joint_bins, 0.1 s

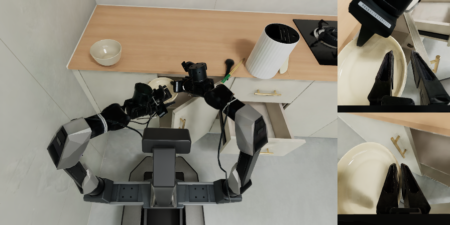R joints 34 107 -97 21 7 20, 383 -36 230, 62 61 -49, 48 -79 -38, 9. L joints -50 99 -79 4 -2 21, 283 -25 238, 56 -73 -39, -82 -46 -33, 27. Camera -165 0 836, 54 -2 -84, 0 -100 3

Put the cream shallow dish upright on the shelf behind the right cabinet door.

128 128 128 128 128 128 0 128 129 129 126 128 128 67
